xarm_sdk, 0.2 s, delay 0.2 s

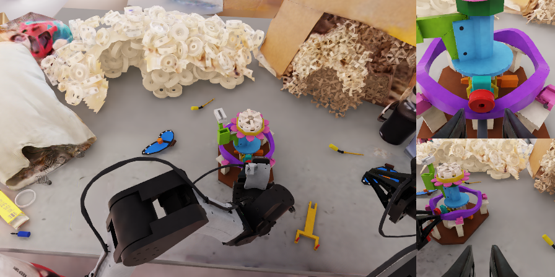R 295 -326 227, 74 63 -21, 64 -77 -5, 16. L 363 -72 89, 96 10 -26, 10 -99 -1, 32. Camera -66 -12 752, 62 8 -78, 13 -99 0
right.set_servo_cartesian([295.0, -326.0, 227.0, -166.9, -77.7, 27.0])
right.set_gripper_position(134)
left.set_servo_cartesian([362.8, -72.2, 88.5, -178.7, -74.8, 4.6])
left.set_gripper_position(275)

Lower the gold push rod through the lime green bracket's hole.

right.set_servo_cartesian([295.0, -296.0, 194.8, -150.2, -63.3, 13.7])
right.set_gripper_position(389)
left.set_servo_cartesian([326.7, -72.5, 112.4, -172.0, -74.3, -2.6])
